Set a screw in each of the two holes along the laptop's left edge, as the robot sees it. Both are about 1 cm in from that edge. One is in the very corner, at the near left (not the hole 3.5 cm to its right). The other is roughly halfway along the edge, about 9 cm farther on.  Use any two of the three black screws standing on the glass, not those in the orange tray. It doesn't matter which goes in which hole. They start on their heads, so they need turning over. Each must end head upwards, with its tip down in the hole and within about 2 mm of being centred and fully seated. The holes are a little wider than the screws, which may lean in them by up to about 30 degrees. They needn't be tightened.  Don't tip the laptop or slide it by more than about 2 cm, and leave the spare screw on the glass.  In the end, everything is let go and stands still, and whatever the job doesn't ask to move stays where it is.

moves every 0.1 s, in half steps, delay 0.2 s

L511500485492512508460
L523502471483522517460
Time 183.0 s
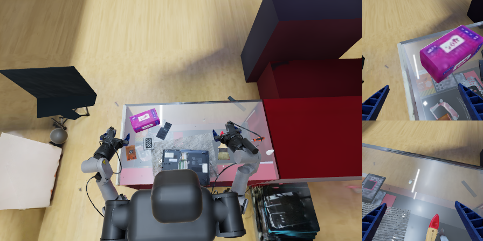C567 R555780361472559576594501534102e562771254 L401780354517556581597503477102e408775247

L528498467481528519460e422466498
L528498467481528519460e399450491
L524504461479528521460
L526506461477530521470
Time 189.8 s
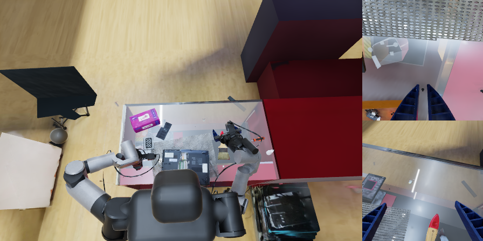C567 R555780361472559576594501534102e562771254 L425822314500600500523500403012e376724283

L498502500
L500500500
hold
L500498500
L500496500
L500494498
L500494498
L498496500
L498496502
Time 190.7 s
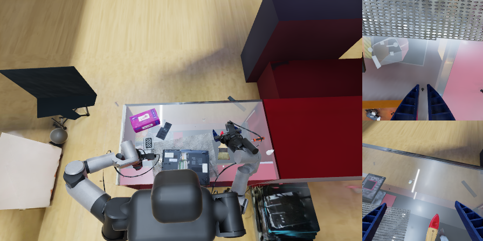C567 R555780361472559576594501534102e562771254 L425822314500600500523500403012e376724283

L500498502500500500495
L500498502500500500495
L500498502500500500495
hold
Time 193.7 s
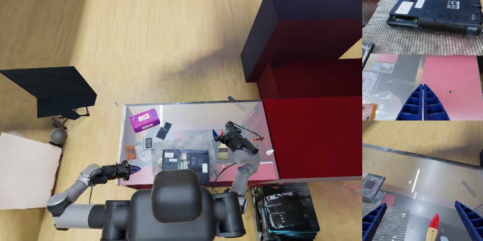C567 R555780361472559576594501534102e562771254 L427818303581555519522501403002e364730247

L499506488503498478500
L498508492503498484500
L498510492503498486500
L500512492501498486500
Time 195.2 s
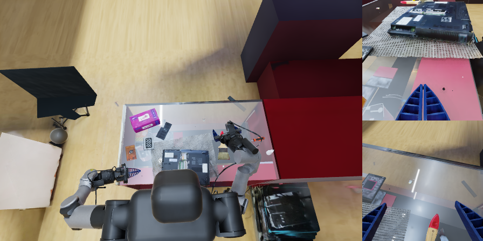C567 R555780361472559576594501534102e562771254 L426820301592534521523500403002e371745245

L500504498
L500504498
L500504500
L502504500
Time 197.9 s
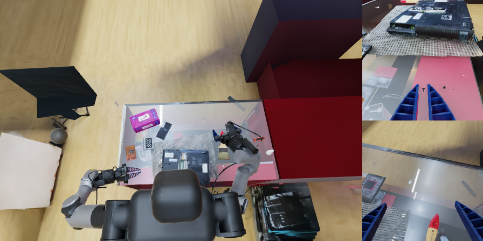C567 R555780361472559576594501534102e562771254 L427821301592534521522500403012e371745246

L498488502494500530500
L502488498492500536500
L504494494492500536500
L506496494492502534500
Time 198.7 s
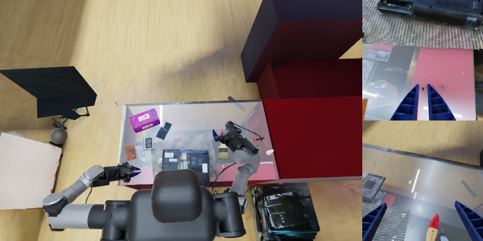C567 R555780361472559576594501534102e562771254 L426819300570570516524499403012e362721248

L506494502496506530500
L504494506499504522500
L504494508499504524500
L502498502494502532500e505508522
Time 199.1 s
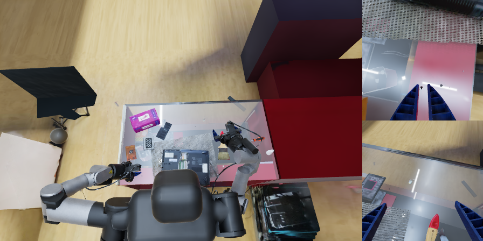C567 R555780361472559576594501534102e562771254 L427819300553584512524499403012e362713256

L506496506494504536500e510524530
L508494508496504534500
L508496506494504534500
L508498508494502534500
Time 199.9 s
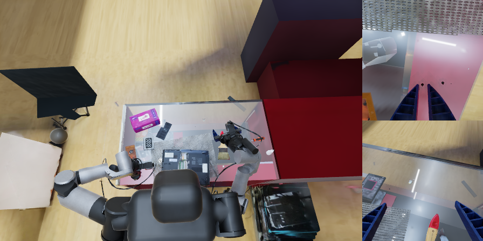C567 R555780361472559576594501534102e562771254 L426820300505600501524499403012e369722272

hold
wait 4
L500504500
L498508500
L500508500
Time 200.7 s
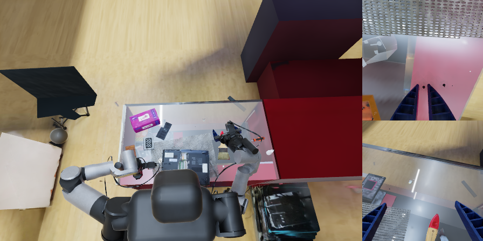C567 R555780361472559576594501534102e562771254 L427820301501600500522500403012e372725276

L500508498
L500506498
L500504498e502494506
Le502494506
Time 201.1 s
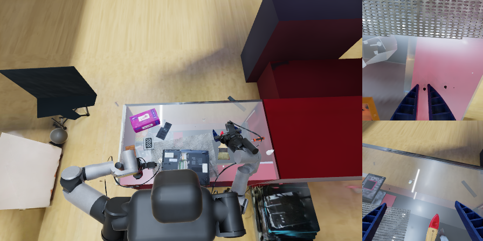C567 R555780361472559576594501534102e562771254 L427821301501600500522500403012e372726277

hold
hold
hold
L498500500500498500495
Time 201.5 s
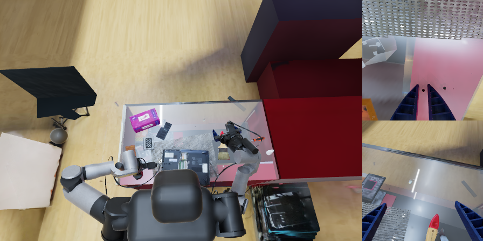C567 R555780361472559576594501534102e562771254 L427822301501600500522500402012e373725277

L498500500500498500495
L500500500500500500495
L500500500500500500495
hold
hold
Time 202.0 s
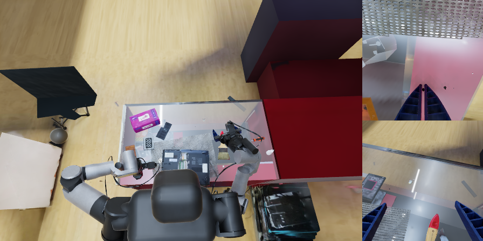C567 R555780361472559576594501534102e562771254 L427822301501600500523500403003e372725277

hold
hold
L500500500500500500508
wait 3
L504484500500502492500
L510468501501504484500
L516468505503506474500
L522478505502506468500
L520486503502504468500
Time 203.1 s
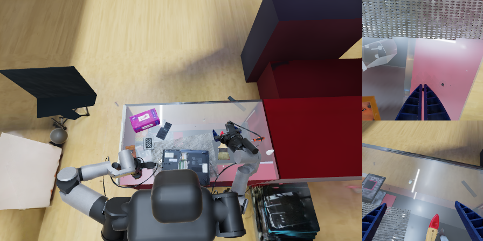C567 R555780361472559576594501534102e562771254 L429818301509600500520498402003e370721274

L522490505504506466500
L524494505502506466500
L522494505500504466500
L524492505502504466500
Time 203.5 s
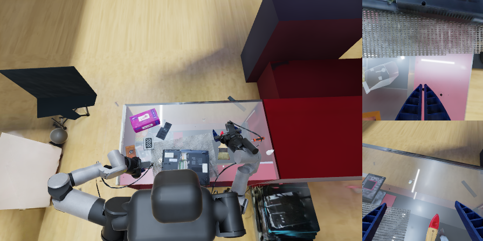C567 R555780361472559576594501534102e562771254 L435815302534594501513496401003e366716267

L522494505502504468500
L524494503502506466500
L526494505502506466500
L526494505500504466500
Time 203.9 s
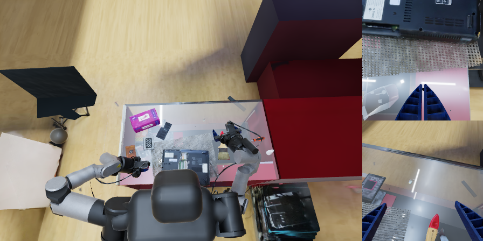C567 R555780361472559576594501534102e562771254 L440813303556583500507496400003e365717263

L526494505500504466500
L526494505500504466500
L528492503500506464500
L526494503500506466500e519570487
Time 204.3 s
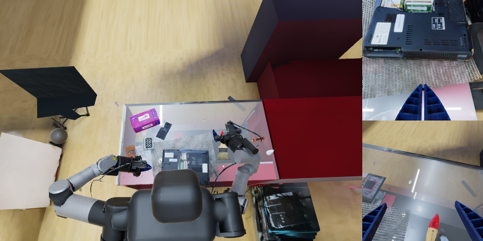C567 R555780361472559576594501534102e562771254 L446811304575566498501497400003e365725261

L522496503501504472500
L518496503501502478500
L514500503501502482500
L512502501501504486500
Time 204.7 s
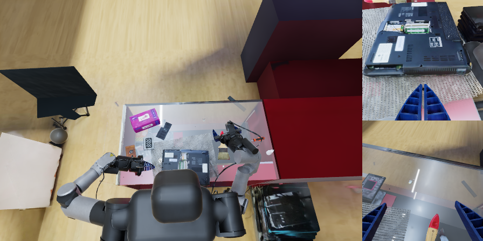C567 R555780361472559576594501534102e562771254 L451809305587548495495498400003e369737259

L512504501499502488500
L512502503499502488500
L512502503501502486500
L510500503501502488500
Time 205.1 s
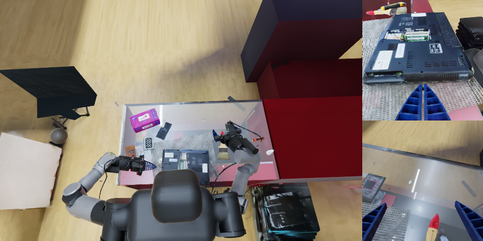C567 R555780361472559576594501534102e562771254 L453810305592539493493499400003e372743260

L506500502
hold
hold
hold
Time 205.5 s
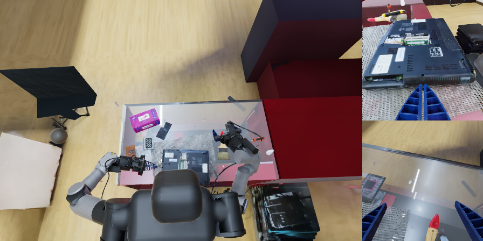C567 R555780361472559576594501534102e562771254 L455810305594534493492500400003e375746260

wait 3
L514500499
L524502499
L528504497
L522504497
L518502497
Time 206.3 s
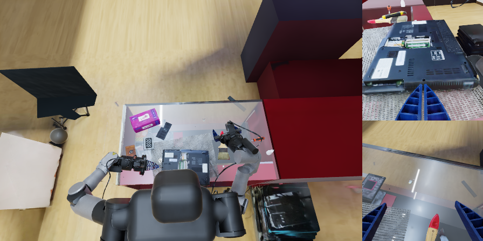C567 R555780361472559576594501534102e562771254 L458810305594533493492500400003e375747261

L514504499
L514504497
L512504497
L510502497
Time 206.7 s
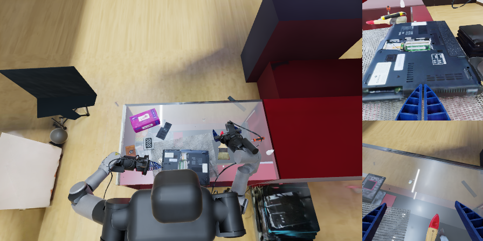C567 R555780361472559576594501534102e562771254 L461810305594533493492500400003e376748261

L508504498
L508506498
L506504498
hold
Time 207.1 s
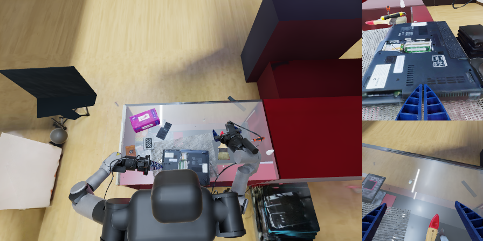C567 R555780361472559576594501534102e562771254 L463811305594533493492500400003e376748261

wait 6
L498502500
L498504500
L498504500
L500504498
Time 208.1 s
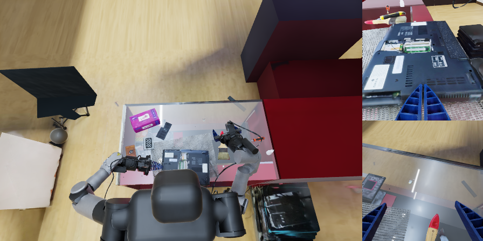C567 R555780361472559576594501534102e562771254 L463811305594534493492500400003e377749261

L502504498
L502504498
hold
L500504498
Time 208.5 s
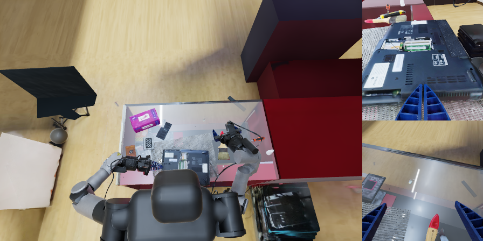C567 R555780361472559576594501534102e562771254 L463812305594534493493500400003e377749262

L500504498
L500504498
L500500500
hold
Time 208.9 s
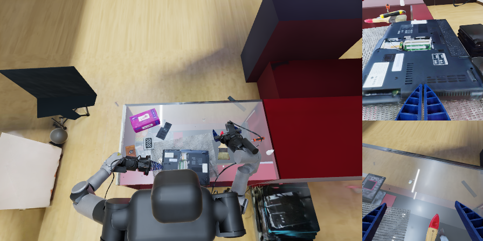C567 R555780361472559576594501534102e562771254 L463812305594534493492500400003e377749262

hold
hold
hold
L500500498
L502500498
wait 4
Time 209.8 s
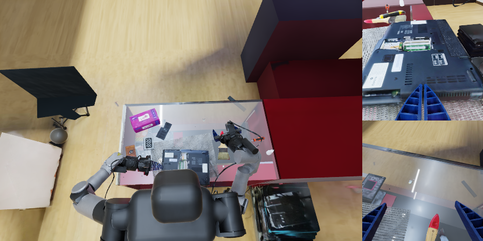C567 R555780361472559576594501534102e562771254 L464812305594533493492500400003e377749262

hold
L500502498500500502514
L500502498500500502508
hold
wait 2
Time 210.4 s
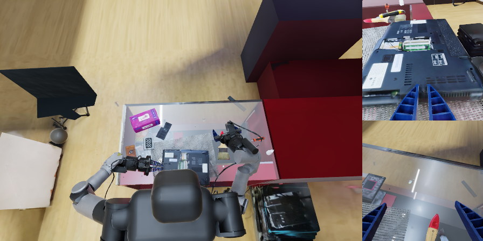C567 R555780361472559576594501534102e562771254 L464812305594534493492500400012e377749262

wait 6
L484490499499496516500
L470480496498494530500
L461482490500494536500
L465492488500494536500
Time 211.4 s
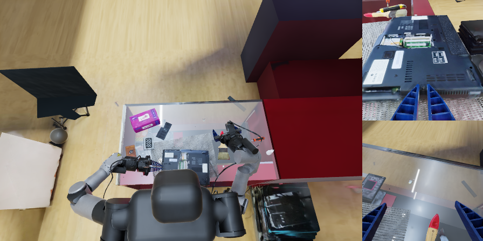C567 R555780361472559576594501534102e562771254 L461812305591542494495498400011e374745261

L467500486498496536500
L467500486500496536500
L467500488500494536500
L467500486500494536500
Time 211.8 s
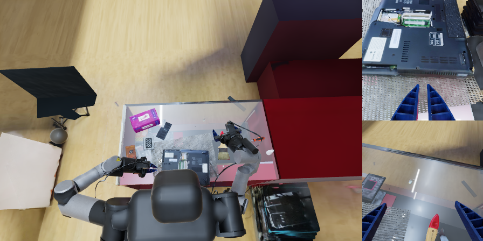C567 R555780361472559576594501534102e562771254 L453812302576564498502495400011e367729261

L467500488500496536500
L467500488500496534500e498472506
L467500488500496536500e500486504
L467500488500496536500
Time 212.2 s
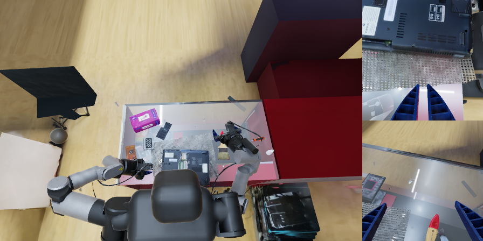C567 R555780361472559576594501534102e562771254 L445813299556583501510494401011e365717264

L469498490500496536500
L469500488498496536500
L471504487498496534500
L476506491500496530500
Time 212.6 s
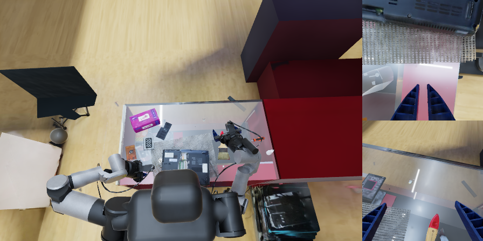C567 R555780361472559576594501534102e562771254 L437814296532595501517496401011e366716266

L486506495499498520500
L492508496499500514500
L490510499501498514500
L492510498501498512500
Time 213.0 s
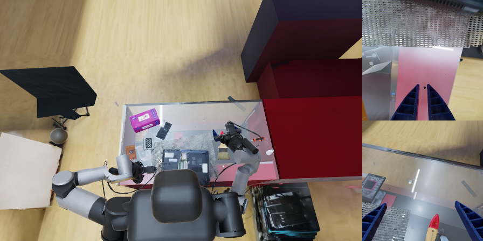C567 R555780361472559576594501534102e562771254 L432816294513599501520498402011e368720271

L496508496498500508500
L496508498498500508500
L494508500500500508500
L496506500500500508500
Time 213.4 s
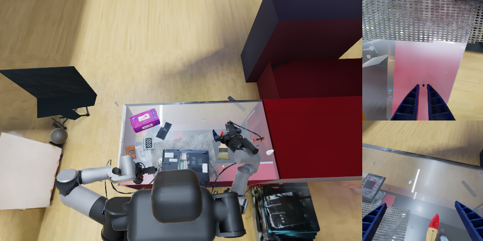C567 R555780361472559576594501534102e562771254 L430818293505600500522499403011e370723273

L496506500500498508500
hold
Le502492508
Le502490508
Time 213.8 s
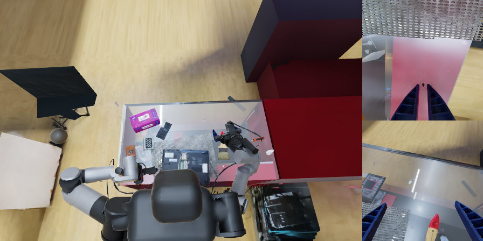C567 R555780361472559576594501534102e562771254 L429820293500600500523500403011e371725275

L500496504
hold
hold
hold
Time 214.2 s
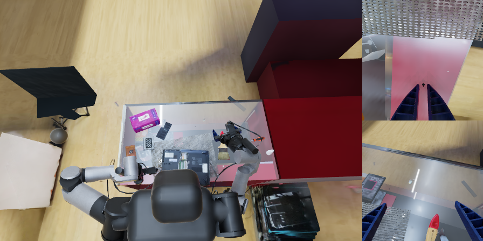C567 R555780361472559576594501534102e562771254 L429820293500600500523500403011e372725276

hold
L502504500
L504508500
L504510500
L502508498
L500508498
L500506498e502492508
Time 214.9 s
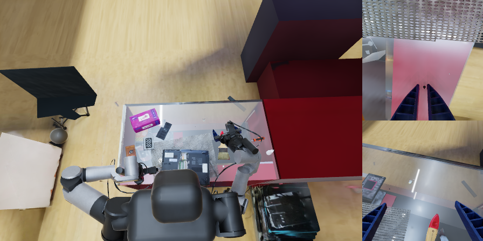C567 R555780361472559576594501534102e562771254 L429821293500600501523501403011e372725276

L500504498e502492508
hold
hold
hold
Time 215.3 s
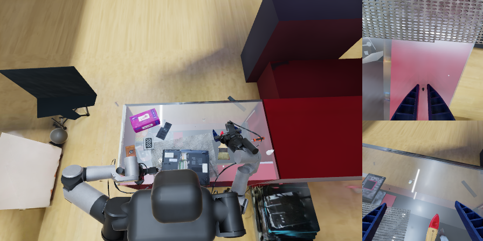C567 R555780361472559576594501534102e562771254 L429821293500600500523500403011e373725277

L498500500500500500495
L498500500500500500495
L500500500500500500495
hold
hold
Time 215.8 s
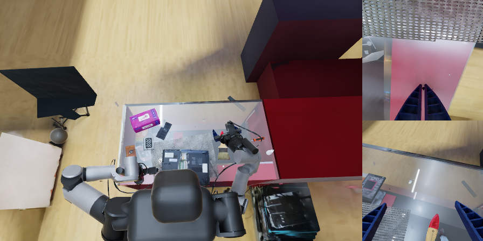C567 R555780361472559576594501534102e562771254 L429821293500600500523500403003e372724277

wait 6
L500490500500500494500
L500480502501500490500
L496482506507500480500
L498492506508500470500
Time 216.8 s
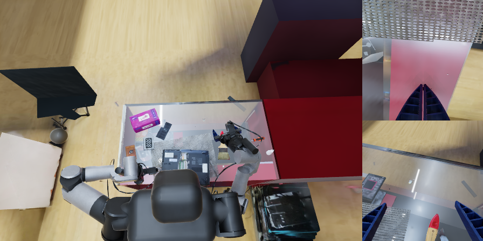C567 R555780361472559576594501534102e562771254 L429820293503600500523500403001e371723275

L490500505508498466500
L490502507508498466500
L486504505506498466500
L488506503506498466500
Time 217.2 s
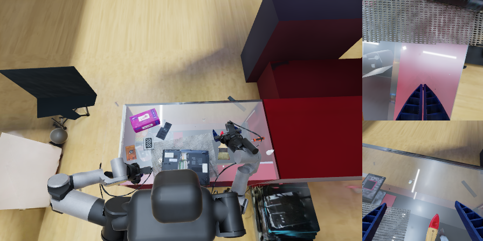C567 R555780361472559576594501534102e562771254 L430818295525597506522501402001e365714265

L486506507506496466500
L490506501503496472500
L488506507505494480500
L488506505503496482500
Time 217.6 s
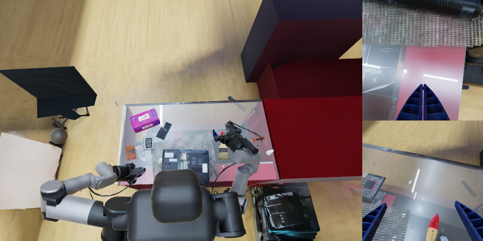C567 R555780361472559576594501534102e562771254 L430818296549587510521500402001e363709258

L490504505503496484500
L494502506505496476500
L494504504506498468500
L492504506506496462500
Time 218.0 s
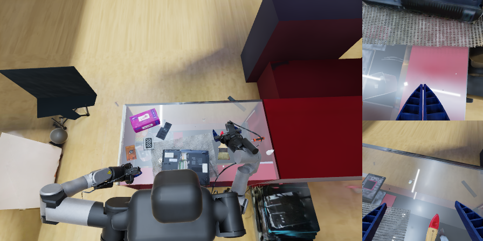C567 R555780361472559576594501534102e562771254 L428819297560579514522501402001e362712254

L490504507506494462500
L490504509506496464500
L490506509508498464500
L493506510508498464500e531590484
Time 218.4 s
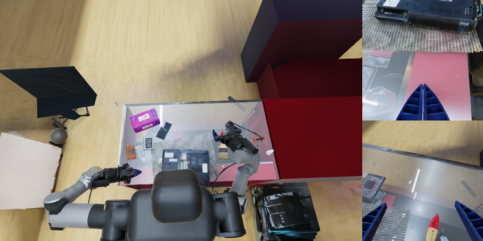C567 R555780361472559576594501534102e562771254 L428819299579559518522500402001e363725248

L494510506505496472500
L494512506505496482500
L496510504505498486500
L498504506504500492500
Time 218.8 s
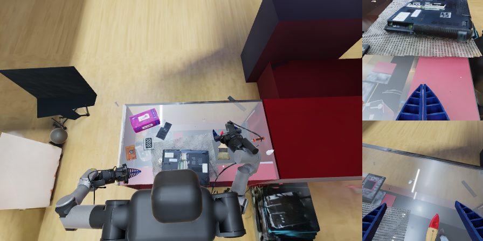C567 R555780361472559576594501534102e562771254 L427820300590539521523500403001e368740245

L498500506
hold
hold
L500500500500500500512
